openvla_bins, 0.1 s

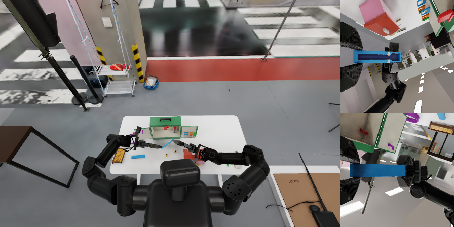R 27 202 1116, -92 -37 11, -1 -27 -96, 26. L -68 249 1104, 99 15 -4, 0 -27 -96, 25. Camera 1263, -2 -62 -79

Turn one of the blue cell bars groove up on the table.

128 128 128 128 128 128 59 128 128 128 128 128 128 46
